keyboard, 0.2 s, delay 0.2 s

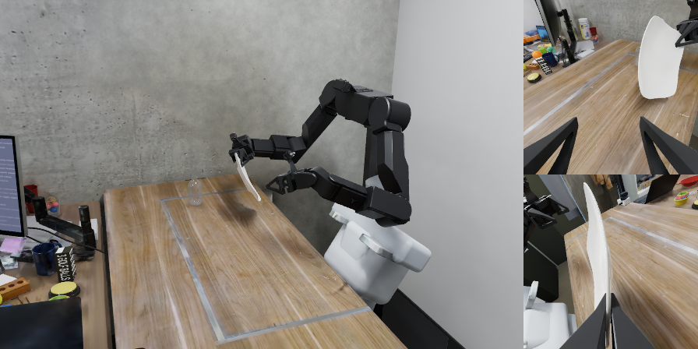R -89 645 1888, 1 33 -95, -93 35 11, 3. L 44 604 1553, -82 34 46, 51 7 86, 69. Camera 858, 0 34 94, 100 0 0

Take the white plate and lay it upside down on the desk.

R> a1 r2 s20 i1 q2 j4 x3 L> a7 r3 w1 k1 e4
